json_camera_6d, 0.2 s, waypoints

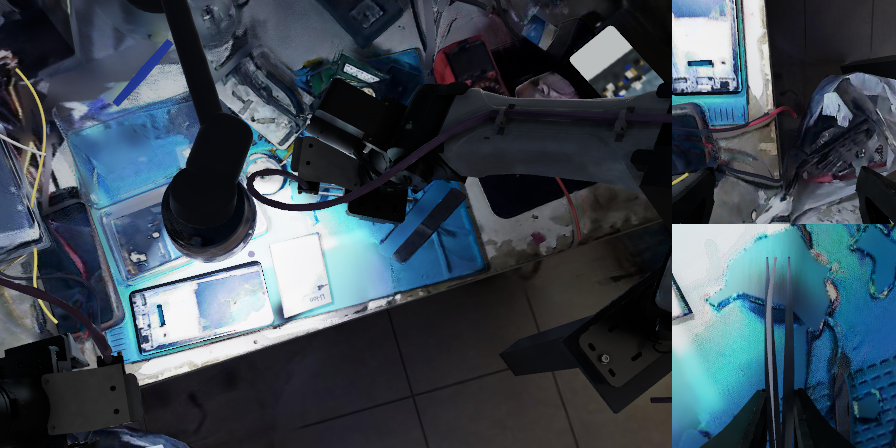R 30 -38 874, -23 19 95, 13 -96 23, 13. L -252 178 718, 23 17 96, 22 95 -22, 71. Camera 875, 0 -23 -97
{"right": {"position": [0.030, -0.038, 0.874], "rotation": [-0.964, -0.178, -0.199, 0.130, -0.965, 0.229], "gripper": 0.013}, "left": {"position": [-0.252, 0.178, 0.718], "rotation": [0.947, -0.263, -0.185, 0.221, 0.950, -0.220], "gripper": 0.071}}

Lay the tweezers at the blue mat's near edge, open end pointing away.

{"right": {"position": [0.027, -0.042, 0.858], "rotation": [-0.957, -0.181, -0.227, 0.129, -0.965, 0.227], "gripper": 0.007}, "left": {"position": [-0.252, 0.178, 0.718], "rotation": [0.947, -0.262, -0.185, 0.221, 0.950, -0.219], "gripper": 0.070}}
